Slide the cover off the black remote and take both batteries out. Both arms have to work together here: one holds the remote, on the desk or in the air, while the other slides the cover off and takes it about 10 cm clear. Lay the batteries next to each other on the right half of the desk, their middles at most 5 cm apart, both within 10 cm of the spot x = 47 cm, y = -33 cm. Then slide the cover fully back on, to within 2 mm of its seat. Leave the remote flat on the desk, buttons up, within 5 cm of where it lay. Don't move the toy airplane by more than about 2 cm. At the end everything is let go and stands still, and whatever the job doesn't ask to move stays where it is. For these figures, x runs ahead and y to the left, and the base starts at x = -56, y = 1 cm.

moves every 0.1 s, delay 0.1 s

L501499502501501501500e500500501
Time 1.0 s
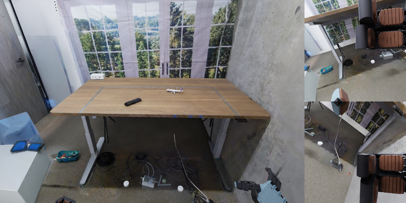C528 R611663353477572565403490478145e602630257 L404680332465545582593511534147e389634250 E500528

R502502499 L503496506503504503500e499499503
R502501499 L506492513507507506500e497498507
L509487520511511510500e497497510
L512482525515514514500e496496514
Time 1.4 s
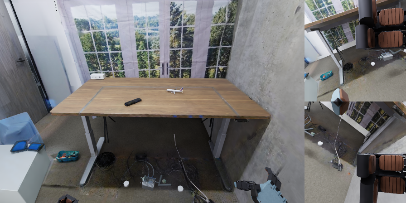C528 R611663353477572565403490478144e602630257 L407678337470533589595517526147e388633252 E500528

R501501500 L515477530518517516500e494495516
R501501500 L519473532521521519500e492493520
L522468534524524522500e492491522
L525463533526526524500e491489523
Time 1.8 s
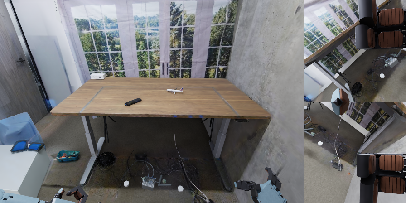C528 R611663352477572565403490478144e602630257 L413668349491502600593536508147e386631259 E500528

L528459531528528525500e490487524
L531457527530531528500e489486524
L532456523532532530500e488484524
L532456517533533531500e487482523
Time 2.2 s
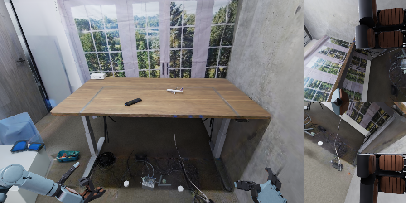C528 R611663352477572565403490478144e602630256 L426651361542465584571570494147e382625269 E500528

L532457510533534533500e486480523
L530460505533535535500e485478523
L527464500532534536500e485476522
L522469496531533537500e485475520
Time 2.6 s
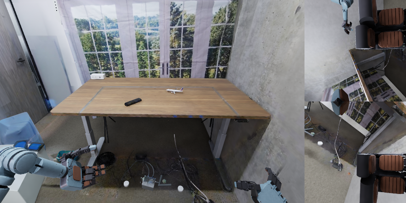C528 R611663352477572565403490478144e602630257 L440634365591471528527596511147e376617278 E500528

L517473493531532538500e484474518
L511477492530530538500e484473515
L506480491528529539500e484473514
L501482491527526538500e485473512
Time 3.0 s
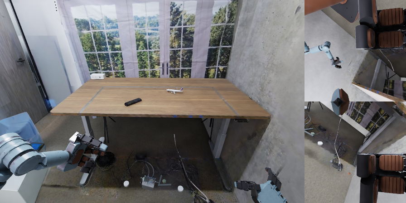C528 R611663352477572565403490478144e602630257 L446624362594527479487585552147e370606285 E500528

L497483492526523536500e485474509
L494485492524521535500e486475507
L492484493522518533500e487476505
L490484495520515529500e488477504
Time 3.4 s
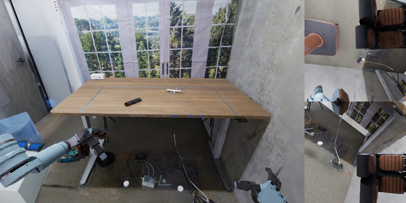C528 R611663352477572565403490478144e602630257 L445616358547584475475541588147e363594289 E500528

L490485495518513526500e488479502
L490487495516511524500e490482501
L492488496513509520500e492485500
L493490497510507515500e494488500
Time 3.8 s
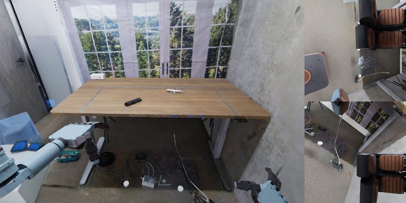C528 R611663352477572565403490478144e602630257 L441611356514599490482512598147e360587290 E500528

L495492498507504510500e495492499
L497496499504502506500e498496500
Le499498500
hold
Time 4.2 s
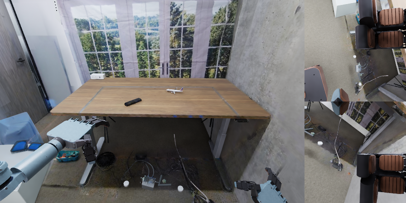C528 R611663352477572565403490478144e602630257 L440608355500600500487500599147e358584290 E500528

hold
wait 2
R493494499499497498500 L499501500500499499492
R486489499498493496500 L499501500500500499492
R473479497496487493489 L499501500500500500483
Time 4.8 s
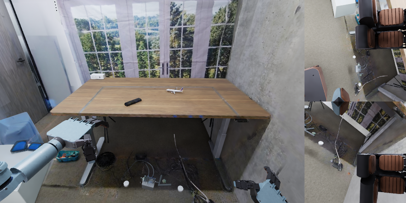C528 R608661352477574563404492474144e605629255 L439607356500600501487499599137e358584290 E500528

R463470496493482491489 L499500500500499500485
R458465496493479490490 L500500500500500500479
R456463496494478489491 L500500500500500500484e500508497
R455463495493478489487 L499500500500500500478e501509497
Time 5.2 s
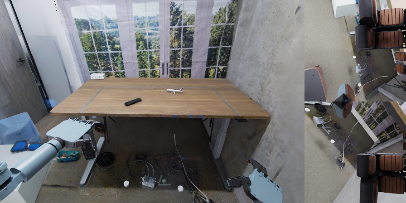C528 R593649351474584548413502450123e614628253 L439607356500600501486499599106e358584290 E500528

R455463496493479490492 L500502499499500499484
R455462496493479490488 L499501500500499500473
R455462496493478489492 L499500501500500500480
R454461496493478490488
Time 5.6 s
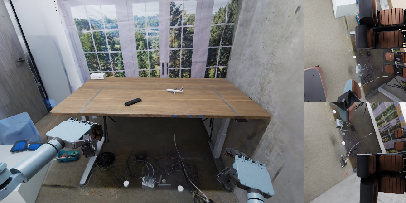C528 R571632349479594527438508422098e621625257 L439608355501600500487500599061e358586289 E500528

R454461496493478490492
R454461496493478490488
R453460496493478490492
R454461497494479491485
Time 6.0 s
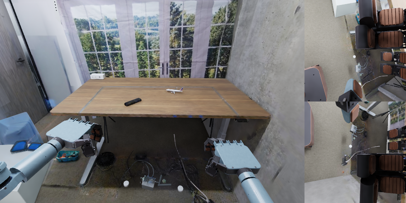C528 R555619347489599511463506407080e620621266 L439608356501600500487500599061e358586289 E500528

R456462497494480492489
R468472497495486494500
R478479499498491497500
R490490500499495498500
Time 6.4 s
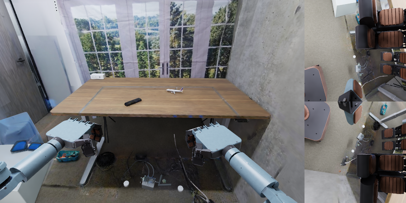C528 R539606346499600501488501401063e612614282 L439608356501600500486500599062e358586289 E500528

R497496500
hold
hold
hold
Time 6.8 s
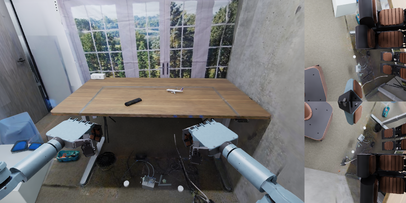C528 R537605346501600500491500400063e611612285 L439608356501600500486500599062e358586289 E500528

B505500500
B510501500
B515501500
B518501500
B519501500
B519502500
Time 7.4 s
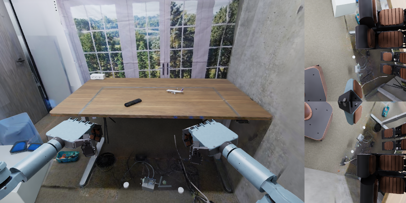C529 R539607345501600500491500400063e613614284 L441610355501600500486500599062e359589288 E500528

B519502500
B519502500
B519502500
B519502500
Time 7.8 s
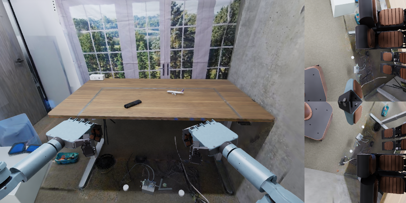C528 R538604347501600500491500400063e612611286 L440607357501600500487500599062e359585290 E500528

B519502500
B519502500
B519502500
B519502500
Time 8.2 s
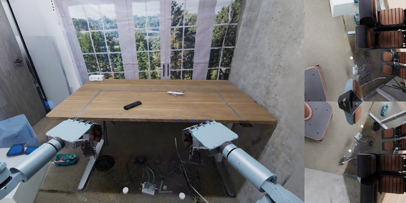C528 R536603346501600500490500401063e610610284 L438606357501600500488500599062e356584291 E500528

B518502500
B518502500
B518502500
B519502500
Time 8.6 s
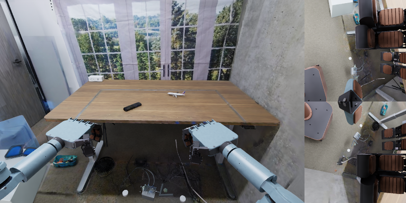C528 R539606349501600500490500400063e612613288 L441609360501600500487500599062e359588294 E500528

B519502500
B519502500
B519502500
B519502500
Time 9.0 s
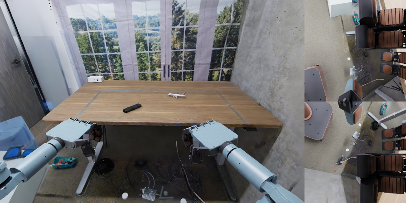C528 R537605347501600500491500400063e611612287 L438608357501600500486500599062e357587290 E500528

B519502500
B519502500
B519502500
B519502500
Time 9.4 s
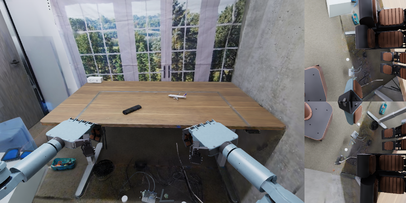C528 R539604345501600500492500400063e614611285 L441607354501600500486500599062e360585287 E500528

B519502500
B519502500
B519502500
B519502500
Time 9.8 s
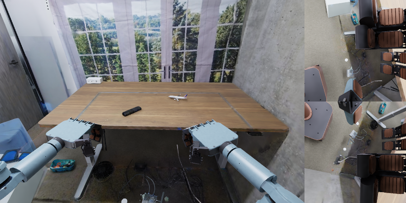C528 R540601349501600500491500400063e615608288 L442604359501600500486500599062e361583293 E500528

B519502500
B519502500
B519502500
B519502500
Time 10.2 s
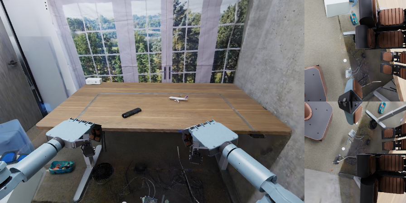C528 R537602345501600500490500400063e611609284 L439605356501600500487500599062e357583290 E500528

B519502500
B519502500
B519502500
B519502500
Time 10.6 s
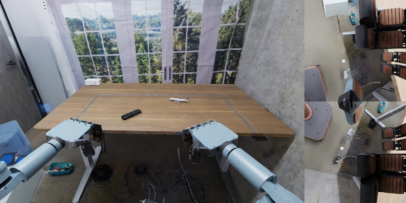C528 R537603345501600500489500401063e610610283 L439606357501600500488500599062e357585291 E500528

B519502500
B519502500
B519502500
B519502500
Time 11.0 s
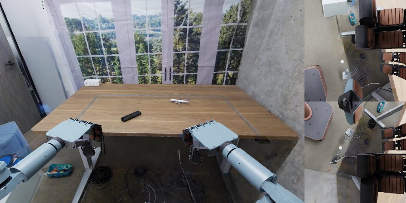C528 R540603346501600500491500400063e614610285 L442606356501600500486500599062e360585289 E500528

B519502500
B519502500
B519502500
B519502500
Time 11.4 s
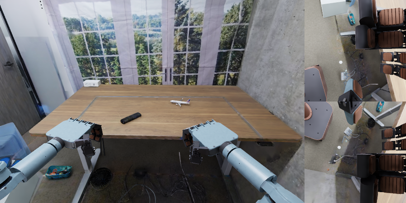C527 R539602349501600500492500400063e614609288 L441605358501600500486500599062e360584290 E500528

B518502500
B518502500
B518502500
B519502500
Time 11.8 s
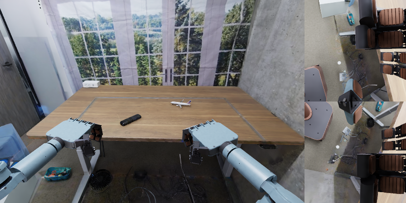C528 R538604346501600500492500400063e613611286 L440606356501600500486500599062e359585288 E500528

B519502500
B519502500
B519502500
B519502500
